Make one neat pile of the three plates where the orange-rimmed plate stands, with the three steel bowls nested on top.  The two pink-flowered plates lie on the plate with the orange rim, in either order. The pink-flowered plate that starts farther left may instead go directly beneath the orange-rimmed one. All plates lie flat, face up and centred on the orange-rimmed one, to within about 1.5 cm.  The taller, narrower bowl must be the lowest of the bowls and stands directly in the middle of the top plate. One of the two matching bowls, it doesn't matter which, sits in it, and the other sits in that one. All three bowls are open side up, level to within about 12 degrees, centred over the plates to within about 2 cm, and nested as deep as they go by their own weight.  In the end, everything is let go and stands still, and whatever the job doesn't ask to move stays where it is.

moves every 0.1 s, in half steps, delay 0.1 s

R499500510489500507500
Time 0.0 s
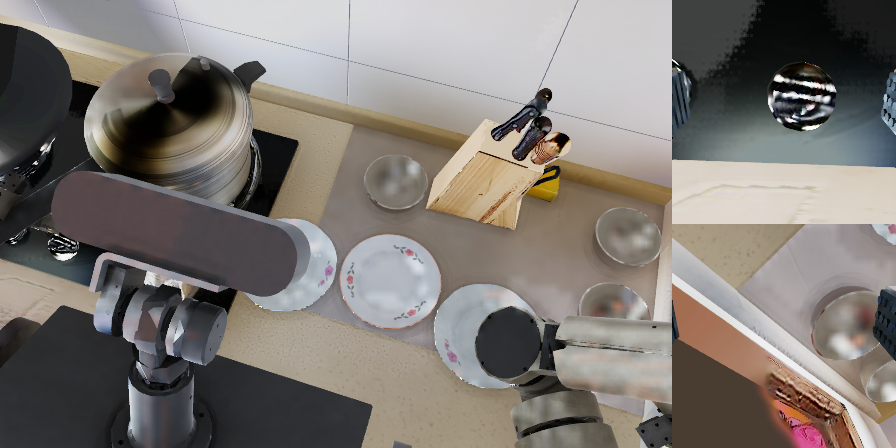C563 R597704294510596526451482585077e550666302 L384734373510596526596497473076e314667345

R495500520478498511500
R494500529465494517500e488472502
R494500540454492524500e501458508
R494500546452488526500
R496500544450488525500
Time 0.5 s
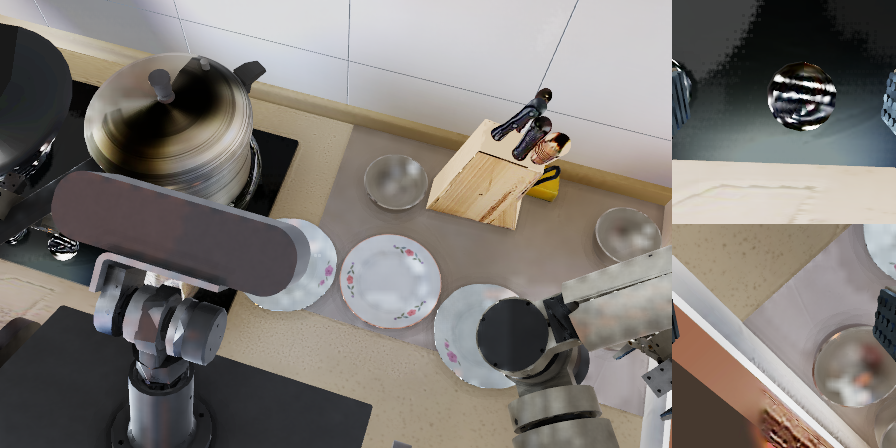C563 R596704303491599491448504585077e552661303 L384734373510596526596497473076e314667345

R495500538457486522500
R496500532465486519500e549460509
R497500522476490513500e538466505
R496500516486492510500
R497500508493496505500
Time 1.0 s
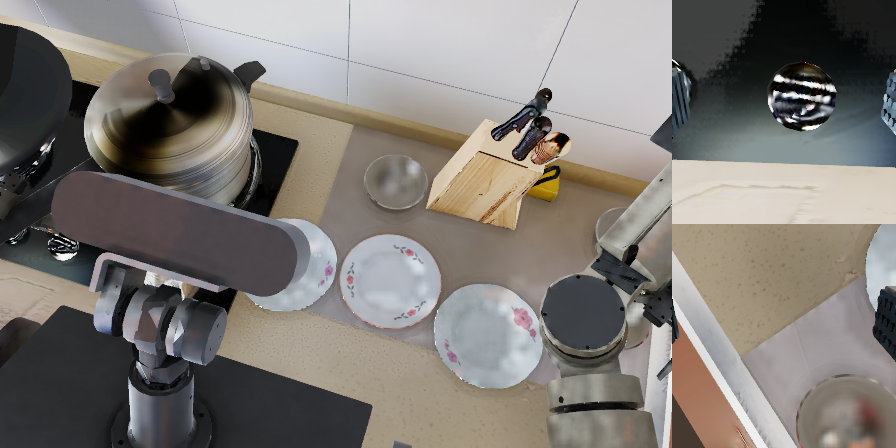C563 R595704310479590461438519576077e563653306 L384734373510596526596497473076e314667345

hold
hold
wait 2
R500502502e500500500
R497506506496498497500e498502500
R494510511493494495500e496504499
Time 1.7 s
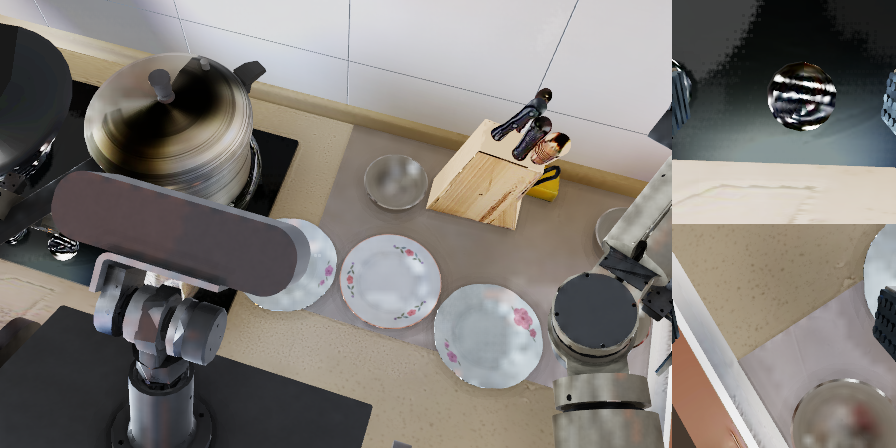C563 R594704311480589459437520575077e565653306 L384734373510596526596497473076e314667345

R490514517491492493500e496506499
R483520522491490491500e494508499
R478524525489488490500e494508499
R472528528489488488500e494506499
R464532529490484486500e492510499
